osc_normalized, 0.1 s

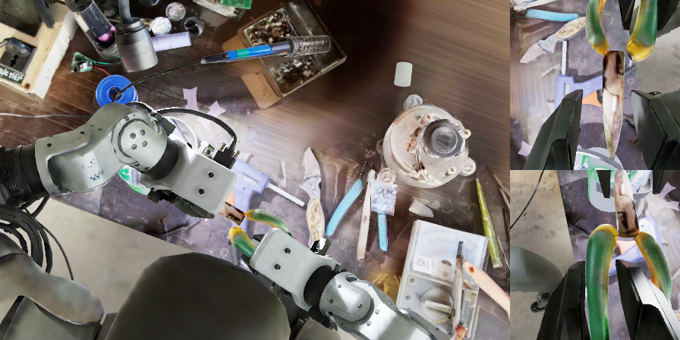R 148 8 121, 11 77 -62, 98 -18 -5, 21. L 186 75 131, -9 -61 -79, -99 14 1, 36. Camera 111 -7 1017, 14 6 -99, 39 -92 0

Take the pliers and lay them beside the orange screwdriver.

[0.003, 0.002, 0.002, 0.002, -0.003, -0.007, 1.00, 0.000, 0.000, 0.000, 0.000, 0.000, 0.000, 0.12]
